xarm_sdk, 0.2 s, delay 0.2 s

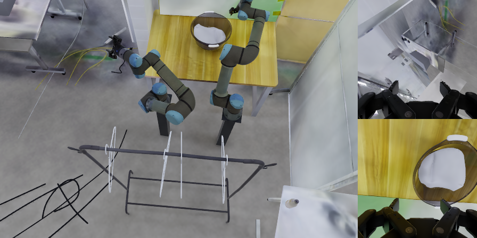R 730 -203 358, 31 18 -93, -26 96 10, 88. L 60 643 623, 53 81 -27, -68 21 -70, 88. Camera -1096 -58 2191, 40 8 -91, 18 -98 0
right.set_servo_cartesian([730.2, -202.9, 358.1, 173.9, 20.5, -166.9])
right.set_gripper_position(850)
left.set_servo_cartesian([59.6, 642.8, 622.7, -110.8, 41.4, -47.1])
left.set_gripper_position(850)

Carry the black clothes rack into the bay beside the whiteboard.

right.set_servo_cartesian([779.8, -101.0, 296.2, 176.8, 18.2, -164.2])
left.set_servo_cartesian([-63.4, 645.6, 669.4, -96.4, 35.0, -16.2])
